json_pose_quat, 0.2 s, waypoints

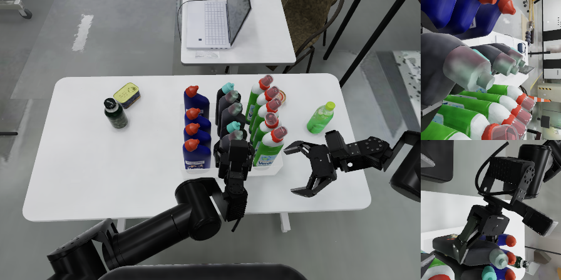R 388 -225 214, 0 84 -55, 100 1 1, 104. L 498 -103 161, 90 -12 -42, -13 -99 0, 77. Camera 146 -7 851, 47 -3 -88, -2 -100 2
{"right": {"position": [0.388, -0.225, 0.214], "rotation": [0.337, -0.617, -0.626, -0.338], "gripper": 0.104}, "left": {"position": [0.498, -0.103, 0.161], "rotation": [0.034, 0.840, -0.056, 0.539], "gripper": 0.077}}

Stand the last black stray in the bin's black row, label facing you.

{"right": {"position": [0.388, -0.224, 0.214], "rotation": [0.336, -0.618, -0.626, -0.338], "gripper": 0.103}, "left": {"position": [0.494, -0.108, 0.153], "rotation": [0.038, 0.841, -0.060, 0.537], "gripper": 0.036}}
